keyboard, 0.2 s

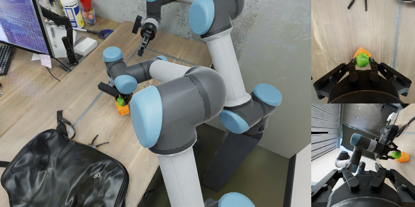R -58 639 800, -20 0 -98, -33 94 7, 77. L -163 842 659, 0 100 0, -86 0 51, 44. Camera 923, 0 80 60, 100 -1 0

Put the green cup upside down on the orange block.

L> x40
